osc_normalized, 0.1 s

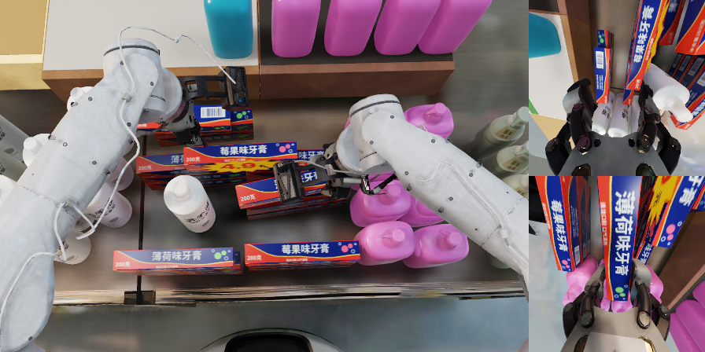R 477 -106 219, -1 24 -97, 98 19 3, 38. L 579 123 279, 15 -23 -96, -99 -11 -13, 75. Camera 242 12 1127, 26 -1 -97, -3 -100 0

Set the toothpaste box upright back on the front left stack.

[0.009, -0.007, -0.061, 0.007, 0.014, -0.007, 0.67, 0.054, 0.044, -0.030, 0.038, -0.062, -0.025, -0.25]
